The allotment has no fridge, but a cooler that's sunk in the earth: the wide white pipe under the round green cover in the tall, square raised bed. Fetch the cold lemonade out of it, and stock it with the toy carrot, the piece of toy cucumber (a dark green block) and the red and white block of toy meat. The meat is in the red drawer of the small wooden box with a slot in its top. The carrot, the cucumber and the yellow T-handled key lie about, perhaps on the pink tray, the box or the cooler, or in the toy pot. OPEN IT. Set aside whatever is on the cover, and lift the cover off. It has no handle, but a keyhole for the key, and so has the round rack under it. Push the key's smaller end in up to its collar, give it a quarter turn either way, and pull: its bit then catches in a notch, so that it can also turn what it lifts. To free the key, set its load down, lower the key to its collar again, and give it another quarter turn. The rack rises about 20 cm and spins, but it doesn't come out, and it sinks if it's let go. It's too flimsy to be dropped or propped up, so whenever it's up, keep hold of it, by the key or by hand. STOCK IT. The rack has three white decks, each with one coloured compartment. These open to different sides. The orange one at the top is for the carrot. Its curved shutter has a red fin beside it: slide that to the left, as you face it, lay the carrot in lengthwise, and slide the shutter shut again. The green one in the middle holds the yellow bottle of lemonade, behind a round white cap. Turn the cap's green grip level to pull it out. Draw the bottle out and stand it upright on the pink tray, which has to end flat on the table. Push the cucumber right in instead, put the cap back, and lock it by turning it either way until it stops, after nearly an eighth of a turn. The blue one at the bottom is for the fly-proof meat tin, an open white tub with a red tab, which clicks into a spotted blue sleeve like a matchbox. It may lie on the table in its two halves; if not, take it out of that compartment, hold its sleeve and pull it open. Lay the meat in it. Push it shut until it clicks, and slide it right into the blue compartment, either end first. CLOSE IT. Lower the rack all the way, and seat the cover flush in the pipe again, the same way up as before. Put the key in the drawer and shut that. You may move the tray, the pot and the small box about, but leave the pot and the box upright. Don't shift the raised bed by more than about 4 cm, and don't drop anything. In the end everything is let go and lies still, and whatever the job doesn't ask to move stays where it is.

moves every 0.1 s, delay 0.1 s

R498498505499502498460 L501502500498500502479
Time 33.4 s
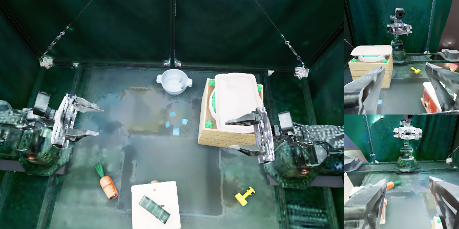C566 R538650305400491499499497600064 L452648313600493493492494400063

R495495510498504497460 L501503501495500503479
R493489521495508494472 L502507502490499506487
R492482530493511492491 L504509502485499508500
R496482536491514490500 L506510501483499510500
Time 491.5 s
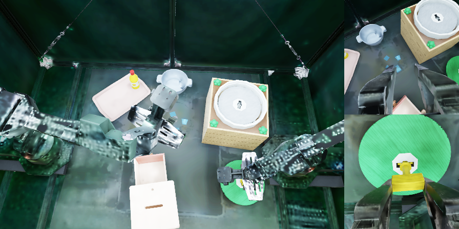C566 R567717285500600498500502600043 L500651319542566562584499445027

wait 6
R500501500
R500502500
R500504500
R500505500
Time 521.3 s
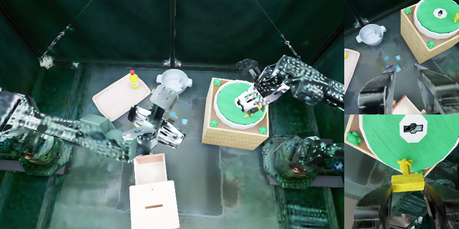C566 R565667329496600500589504546042 L500651319542566562584499445027

R502513496
R502511497
R501511497
R501512497499499497490
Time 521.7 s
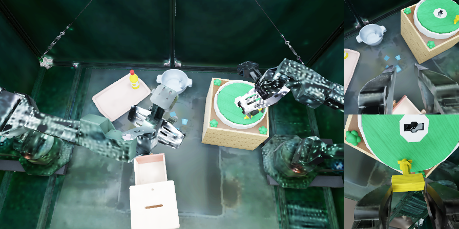C566 R566668329494600501589505546042 L500651319542566562584499445027

R502511497499499497490
R502511497499500497490
R501511497498500497490
R501511498499500497490
R501511498499499497490
R501508498499499497490
R502506497498499497490
R501500498498499497490
R501495498498500497490
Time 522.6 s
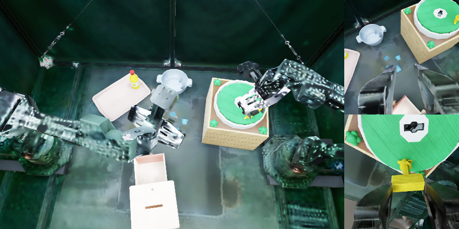C566 R566668329495600501589504546042 L500651319542566562584499445027

R500493503
R497491508
R496495511
R497498511
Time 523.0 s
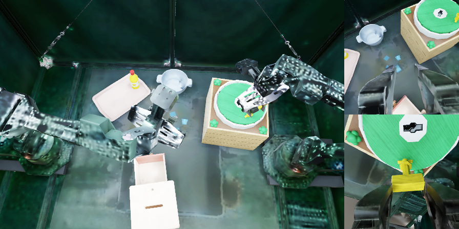C566 R565666330497600500589503546042 L500651319542566562584499445027

R497501510
R497501508
R497501506
R497500506
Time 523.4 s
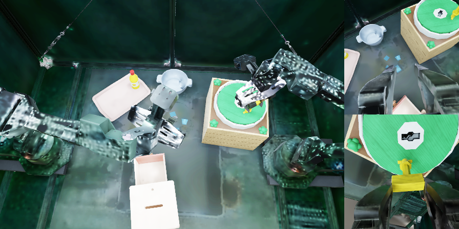C566 R564666334497600499589503546042 L500651319542566562584499445027

R497500508
R498501505
R499500503
hold
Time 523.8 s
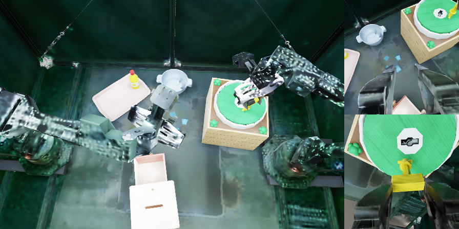C566 R564666336497600499589503546042 L500651319542566562584499445027

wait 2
R499500502
R499501504
R498502508
R497502512
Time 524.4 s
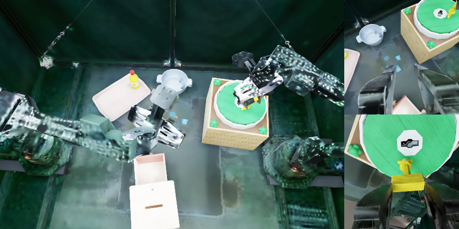C566 R563666337497600499589503546042 L500651319542566562584499445027

R498502509
R499502508
R498502508500501500490
R498502509
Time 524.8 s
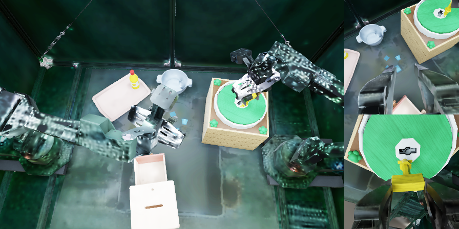C566 R563667340497600499589503546042 L500651319542566562584499445027

R499501507
R499502506
R498503506
R499502505
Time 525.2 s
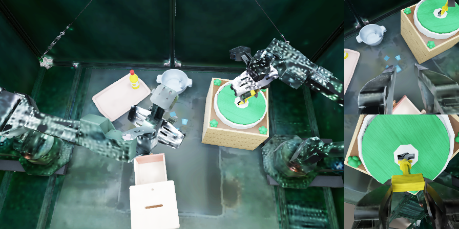C566 R563667343497600499589503545042 L500651319542566562584499445027

R499502503
R500502502
hold
hold
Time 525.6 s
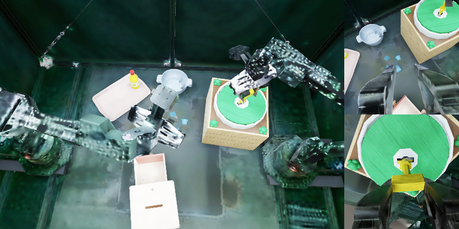C566 R562668344497600499589503545042 L500651319542566562584499445027

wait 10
R500501499
R501502499
R501503499
R501503499
R501503500
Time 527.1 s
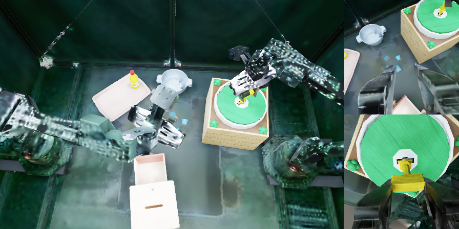C566 R562669344497600499589503545042 L500651319542566562584499445027

R501503500
R500503500
R501504500
R500502500
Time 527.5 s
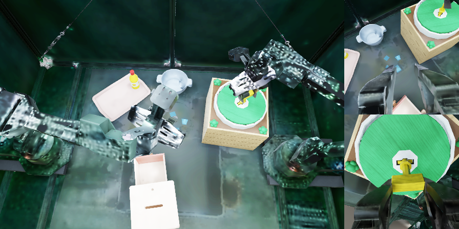C566 R563670344497600499589503545042 L500651319542566562584499445027

R500502501
R500501502
R500501503
R499500503
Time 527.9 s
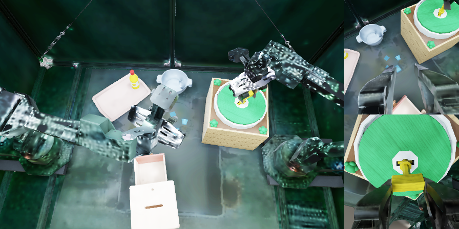C566 R563671344497600499589503545042 L500651319542566562584499445027

R499500504
R499500504
R499500504
R499500504
R499500504
R499500503
R499499504
R500499503
R500499503
R500499503
R499499503
R500499502
hold
R500499502
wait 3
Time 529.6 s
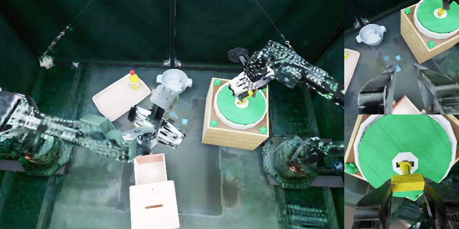C566 R562671344497600499589503545043 L500651319542566562584499445027

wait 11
R500500500
R500501500
R500503500
R500506500
R500507500
R500507499
R501507497
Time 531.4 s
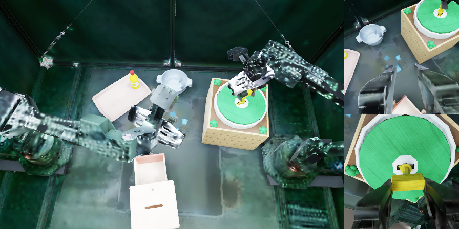C566 R562672346496600501589503545043 L500651319542566562584499445027

R502507496
R502507496
R502506496
R502506496498497499490
R502505496498495499490
